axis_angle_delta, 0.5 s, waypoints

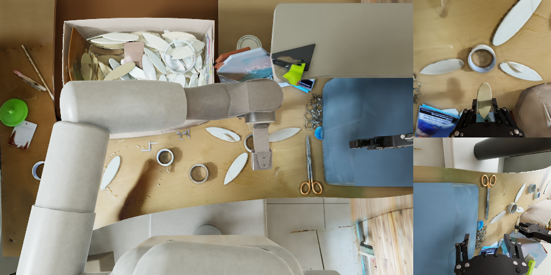R 285 -387 126, 1 58 -81, -4 81 58, 68. L 383 -122 55, 14 -3 -99, -8 100 -5, 28. Camera 152 1 988, 17 0 -98, 0 -100 0

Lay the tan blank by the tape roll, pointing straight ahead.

right position: 0.1 0.0 -0.1; rotation: -0.11 -0.51 0.85 0.1; gripper: 7.0
left position: 0.4 -0.7 -1.6; rotation: 0.22 -0.03 -0.97 1.2; gripper: 1.6
